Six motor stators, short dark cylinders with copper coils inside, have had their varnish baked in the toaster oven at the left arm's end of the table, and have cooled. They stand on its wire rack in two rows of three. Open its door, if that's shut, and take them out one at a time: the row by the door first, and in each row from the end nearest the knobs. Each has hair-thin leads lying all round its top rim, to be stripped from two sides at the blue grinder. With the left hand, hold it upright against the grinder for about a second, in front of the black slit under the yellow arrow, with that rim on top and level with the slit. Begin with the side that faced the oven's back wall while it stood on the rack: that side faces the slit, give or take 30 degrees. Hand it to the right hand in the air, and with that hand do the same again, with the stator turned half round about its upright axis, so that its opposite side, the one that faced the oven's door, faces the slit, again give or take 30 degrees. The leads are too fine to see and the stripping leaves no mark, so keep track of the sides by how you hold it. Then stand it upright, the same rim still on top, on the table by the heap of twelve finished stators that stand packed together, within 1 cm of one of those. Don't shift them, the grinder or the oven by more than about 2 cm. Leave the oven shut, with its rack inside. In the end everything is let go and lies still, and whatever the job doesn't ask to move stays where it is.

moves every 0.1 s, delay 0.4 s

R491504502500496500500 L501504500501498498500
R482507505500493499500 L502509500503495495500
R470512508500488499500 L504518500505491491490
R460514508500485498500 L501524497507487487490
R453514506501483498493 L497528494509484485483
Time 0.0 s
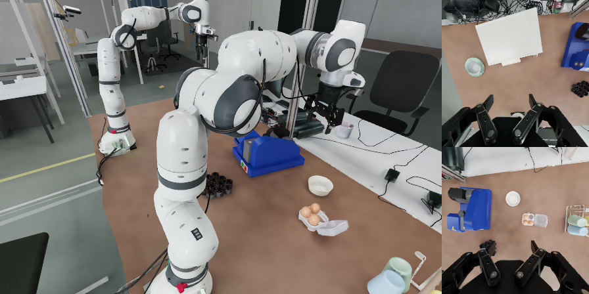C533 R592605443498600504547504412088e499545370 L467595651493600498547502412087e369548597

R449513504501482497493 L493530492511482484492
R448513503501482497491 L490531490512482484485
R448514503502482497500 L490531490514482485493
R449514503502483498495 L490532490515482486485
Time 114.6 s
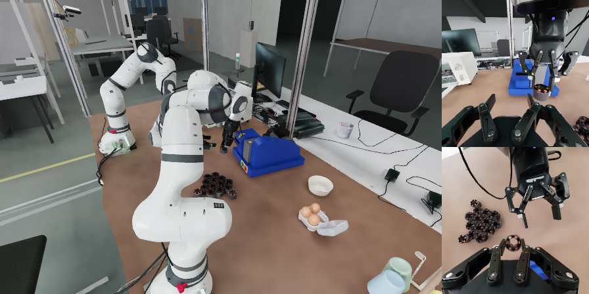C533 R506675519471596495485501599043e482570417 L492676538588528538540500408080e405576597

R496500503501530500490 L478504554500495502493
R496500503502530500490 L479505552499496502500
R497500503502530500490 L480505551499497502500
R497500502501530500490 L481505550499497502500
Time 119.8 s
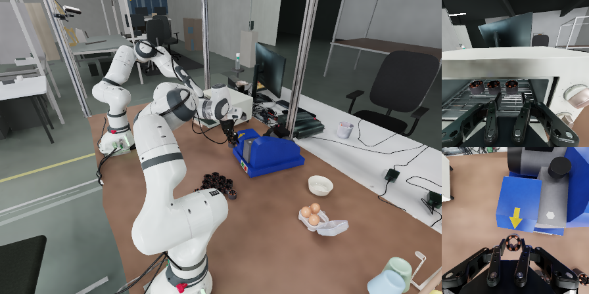C533 R518676535523596515551501414043e456579420 L501685660571529564567500426052e381573630

R500498500
hold
R498499500
R498499499
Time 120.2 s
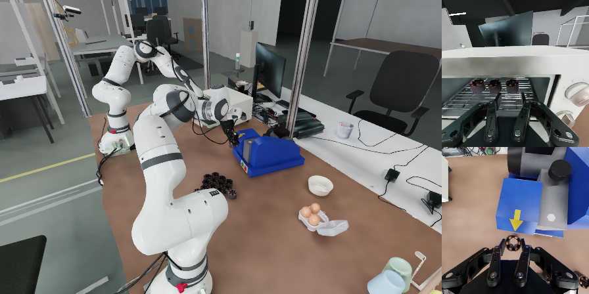C533 R519677536526596515551500414043e456580421 L500686660571530564567500426052e381573630

R498499499
R498499499
R498500499
R498500498
R498500498
R498500498
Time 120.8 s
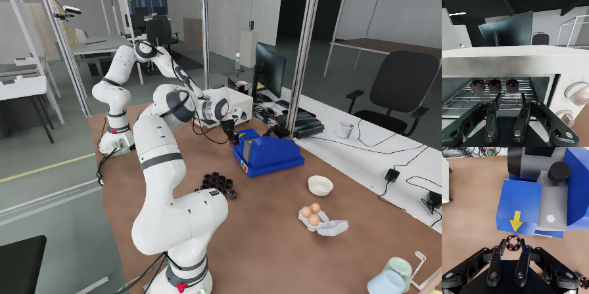C533 R520677536526595515551500414043e456580421 L500686660571530564567500426052e381573630

R498500498
R498500498
R498500498
R498500498
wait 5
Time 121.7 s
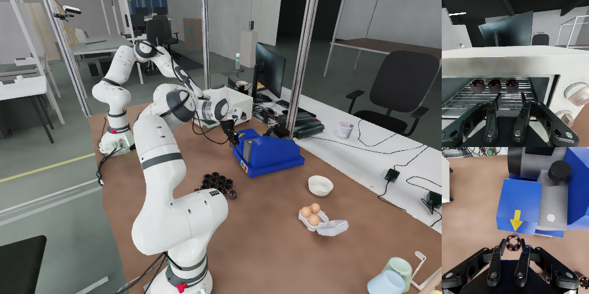C533 R519677536525596515551500414043e456580421 L500686660571530564567500426052e381573630

hold
R504500502
R507500503
R507500503
R510500504
R512500505
R512500506
R510500506
R507500507
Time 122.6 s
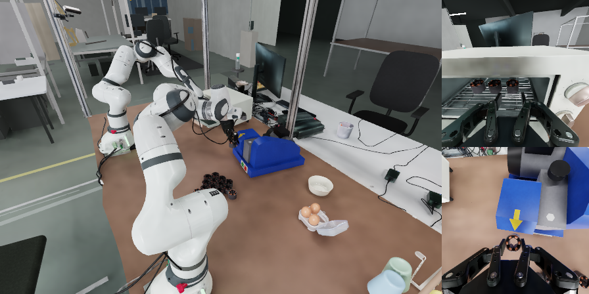C533 R519677535525596515551500414043e456579421 L500686660571530564567500426052e381573630

R505500507
R505500507
R505500507
R505500507
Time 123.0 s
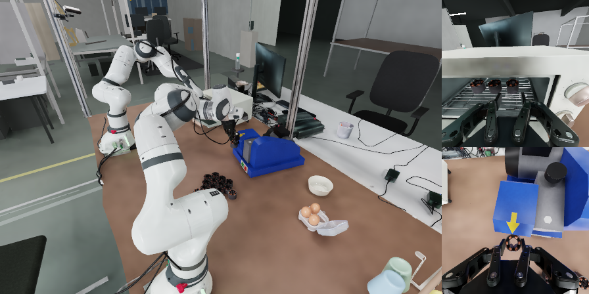C533 R521677535525596515550501413043e457579421 L500686660571530564567500426052e381573630

R506500506
R506500505
R506500505
R506500505
R506500505
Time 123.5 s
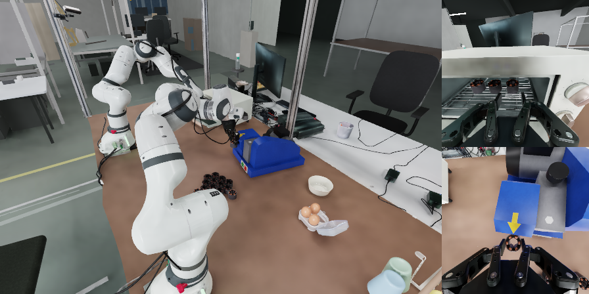C533 R521677536524596515550501414043e458579421 L500686660571530564567500426052e381573630

R506500505
R506500505
R506500505
R499500498
R492500491
R486501479500498498490 L505501505
R480502467500497498490 L511502510
R482505453500494499490 L515503514
R487506444500491501490 L519504518
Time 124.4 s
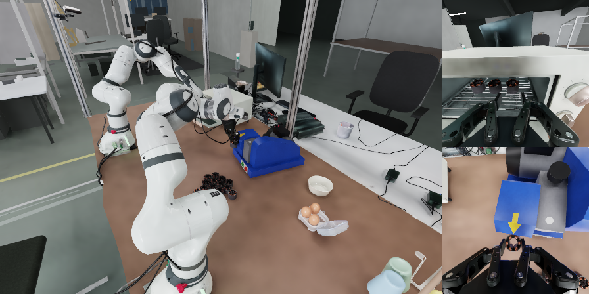C533 R521677536524596515551500414043e458579421 L500686660571530564567500426052e381573630

R496508439499489502490 L521508517
R503509437499487503490 L522512515e514516504
R506509438499486503490 L522513513e515517503
R505509440499486503490 L523513512
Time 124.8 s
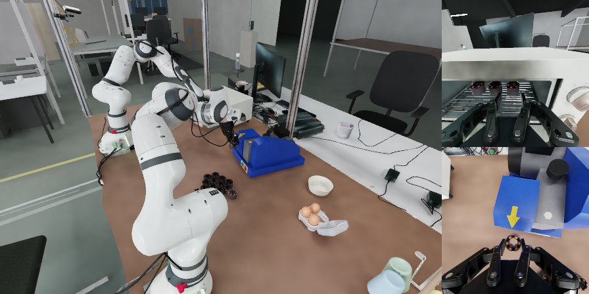C533 R518678532527595517555500416043e455576418 L501684662571528565568500426052e381573630

R502509442499486503490 L523512509
R501510444500485503490 L522512508
R502510446500485503490 L518514506
R503509446500485504490 L515516504
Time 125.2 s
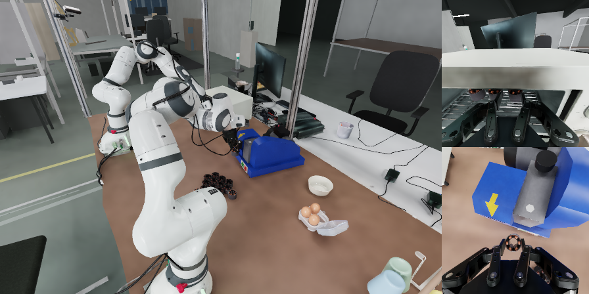C533 R523681518525595519565498424043e456568411 L504684667570528566569499427052e382575631

R504510448500485504490 L513517502500502502500e514512498
R503510449501486504490 L511518502500502502500e514512497
R496518461501490504490 L510516502500502502500
R489524472502494504490 L510513502
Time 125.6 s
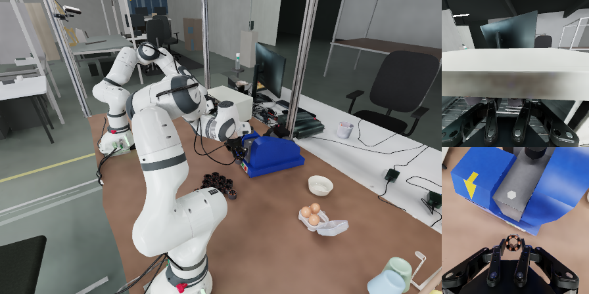C533 R527684505522595522576497435043e462561406 L507685669570528566569499428052e384577632

R486520483502498504490 L510510501
R484521489501500503490 L510509501
R485519490 L509508501
R488518491 L509509501
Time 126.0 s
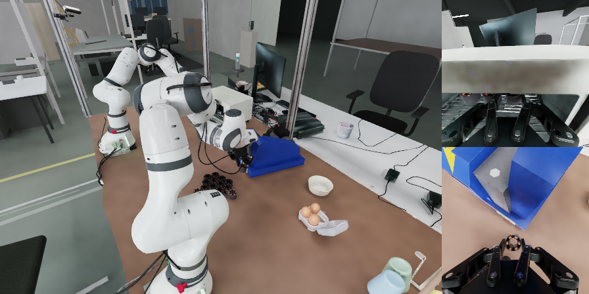C533 R530689493518595523585497447043e469556402 L507687669570528566569501427052e385578631

R491519489 L508508500
R494518488 L507506500
R495517488 L504503499
R497514489 Le504499496
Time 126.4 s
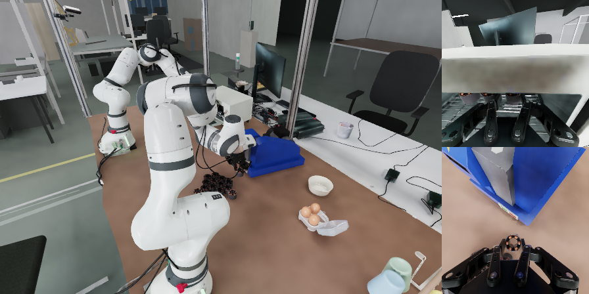C533 R526694491515596525586499449043e471556402 L508688669570529566568501427052e386579631

R497513489 Le502497495
R496513488 L499497500
R496513488 L498497499
R496513487 L498496499
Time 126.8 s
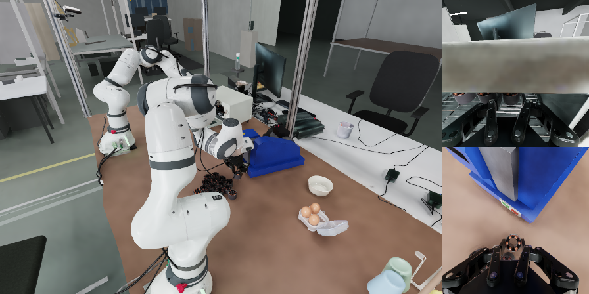C533 R524697491515596525586500449043e471557404 L510690669570530565568500427052e388580631

R497511488 L498496499
R499509489 L497496499
R500507489 L498496499
R500506490 L498497499
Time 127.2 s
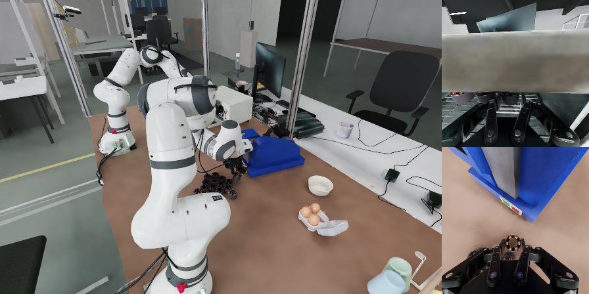C533 R523699490515596525586500449043e471558404 L510691670570530565568500427052e388581631

R500506490 L497498499
R499506490 L497500498
R499505491 L497500499
R499504494 L498500499
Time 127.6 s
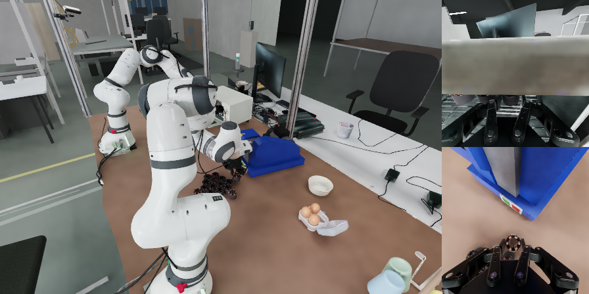C533 R523700490515596525586500449043e471558405 L510690670570530565568500426052e388580630

R499502497
hold
hold
R499499501
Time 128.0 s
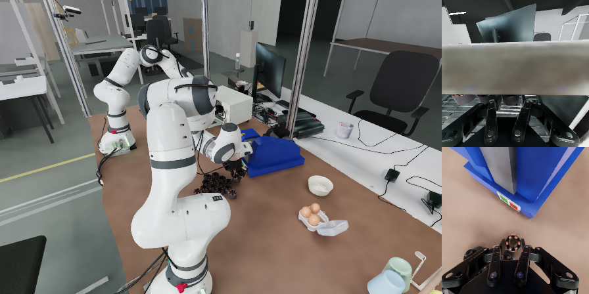C533 R523702488515596525585500448043e471558405 L510690669570530564568500426052e388580630

hold
hold
hold
hold
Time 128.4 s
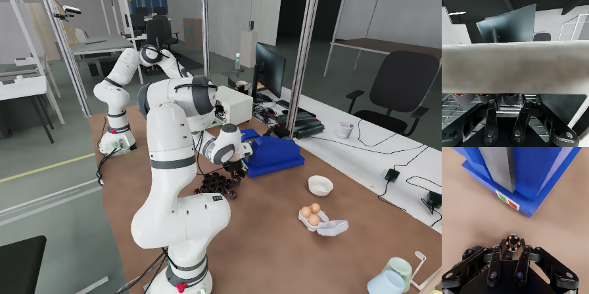C533 R523702487515596525585500447043e471558405 L510690669570530564567500426052e388579630

hold
R498500498 L501499502
R494502496 L503498503
R494505496 L504499504
R495508496 L505500506
R497507498 L505501505
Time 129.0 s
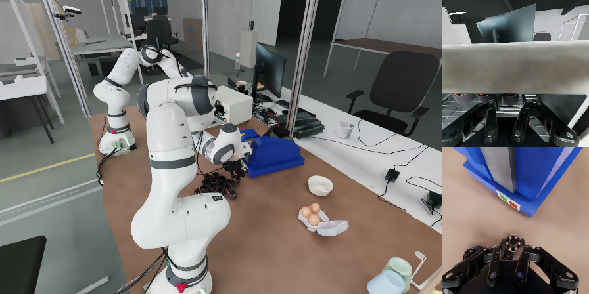C533 R523702487515596525585500447043e471558405 L510690669570530564567500426052e388579630

R498505499 L505501505
R500503500500499500514 L505501504500500500460
R500501500501500500510 L506501504500500499460
R500501500501500500510 L506501504500500499460
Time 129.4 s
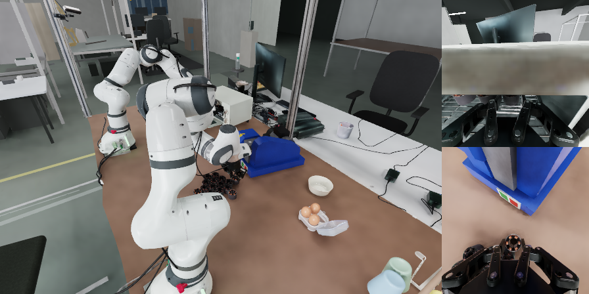C533 R521703487515596525585500447043e470558405 L510689669570530564567500426052e388579630

R499501500500500500505 L505501504500500500460
R498496498 L505502503500500500460
R498491498 L505502501500500500460
R498481498 L504503500
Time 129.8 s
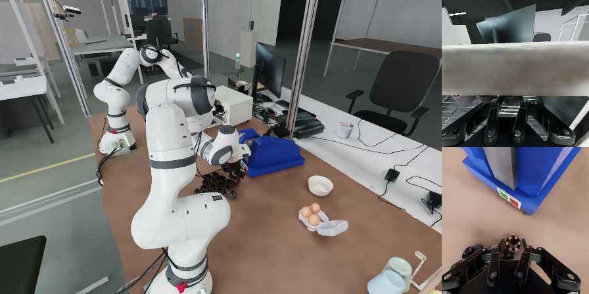C533 R521703487516595525585499447051e470559405 L510689670570530565567500426042e388579630

R496473497 L503503499
R493464496499500503500 L502496498
R491458494499500504500 L502489498
R490458492499497505500 L493487490
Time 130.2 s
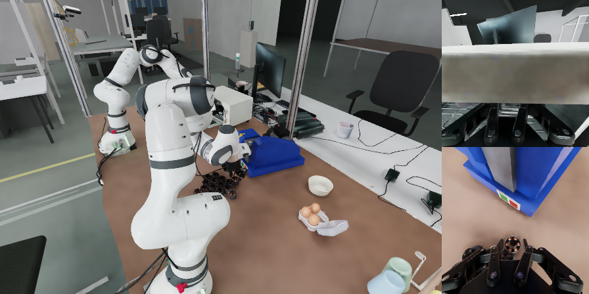C533 R522702487518595526585499447053e469558405 L510689671570529565568500427042e388580630

R489461492498493505500 L483485483
R489460493498488504500 L470485475
R490457495498484504500 L460485466
R490457496499480504500 L452484461
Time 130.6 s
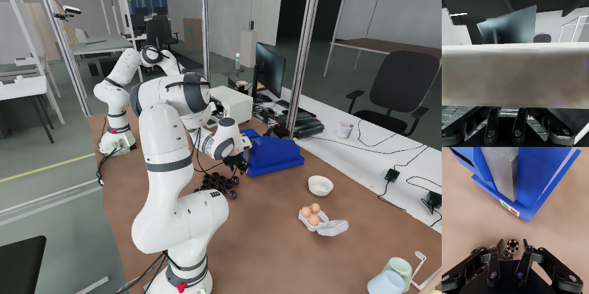C533 R524692489519595526586497448053e467555400 L511689671571529565568499426042e388580630

R490458497499476504500 L446483463
R491467498499473503500 L443483465
R494475499499472502500 L442483468501497500490
R497482501498472501500 L446484467501497500490
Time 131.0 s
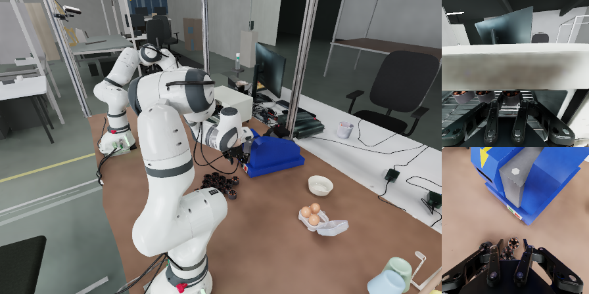C533 R523681490515595528591497459053e471549391 L509688665572530563566500425042e387577629

R498487503498472501500 L451484465501497500490
R497489505499472502500 L460485462501497500490e483474481
R497490507499472502500 L468485459502498500490e487479484
R498490507499473502505 L476486458
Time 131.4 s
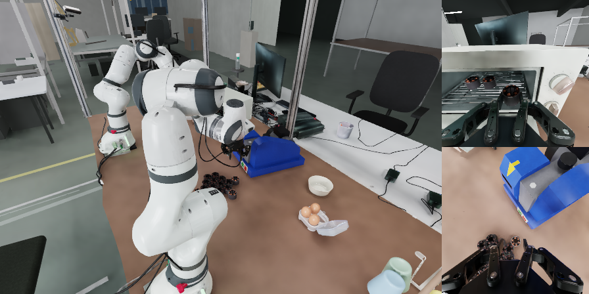C533 R521673490506595530599499484053e477546383 L499687653573530561565499424042e384570624

R499491507499473501505 L481489459502499501490
R499492508499473501506 L485490460503499501490
R500493508499473500500 L488491460504499502490
R501495508499473500500 L490491459505500502490e504496488
